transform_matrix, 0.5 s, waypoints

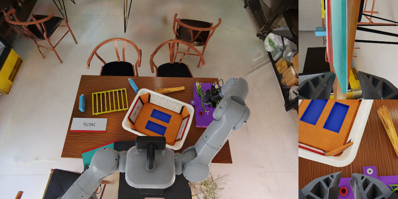R 422 -333 250, 10 50 -86, 99 -8 7, 16. L 21 443 2, 90 34 -26, -24 -9 -97, 28. Camera -129 -13 1305, 46 3 -89, 4 -100 -2
right matrix: 0.033 0.995 0.097 0.422 0.864 -0.077 0.498 -0.333 0.503 0.067 -0.862 0.250; gripper: 0.016
left matrix: 0.349 -0.244 0.905 0.021 -0.937 -0.093 0.336 0.443 0.002 -0.965 -0.262 0.002; gripper: 0.028

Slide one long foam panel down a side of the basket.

right matrix: 0.033 0.995 0.097 0.422 0.864 -0.077 0.498 -0.334 0.503 0.067 -0.862 0.250
left matrix: 0.358 -0.237 0.903 0.035 -0.934 -0.092 0.346 0.445 0.002 -0.967 -0.254 0.007; gripper: 0.013
